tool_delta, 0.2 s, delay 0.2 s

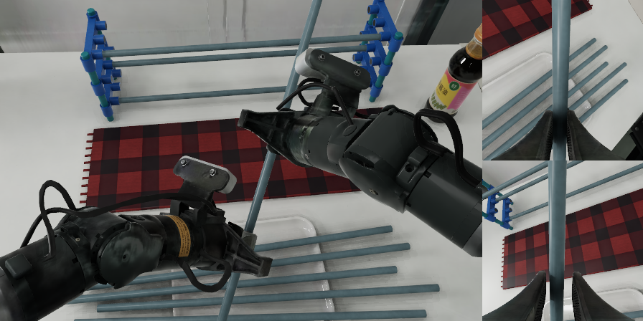R 59 448 330, -31 72 63, 90 42 -4, 22. L 9 526 213, 58 75 32, 77 -37 -51, 12. Camera 717, 1 84 54, 100 -1 0

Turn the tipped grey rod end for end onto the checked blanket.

R500499500500500500478 L500500500500500500488
